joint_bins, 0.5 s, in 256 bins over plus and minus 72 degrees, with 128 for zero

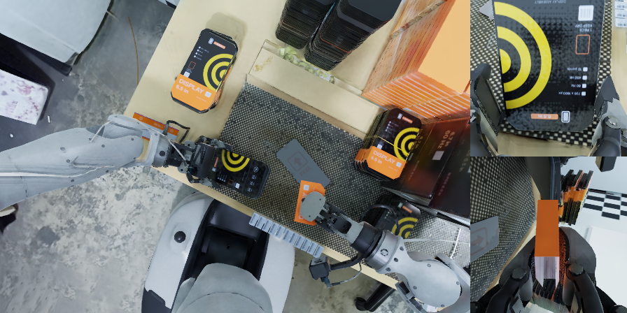R joints -53 -19 13 -116 -141 9 -18, 276 -69 145, 22 91 -36, 6 35 93, 14. L joints 35 -37 13 -81 67 -24 39, 288 120 42, 3 -92 -39, -100 -2 -5, 92. Camera 337 107 708, -2 -1 -100, 30 -95 0

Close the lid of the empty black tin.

130 114 127 133 126 120 131 21 131 125 128 135 129 129 140 157
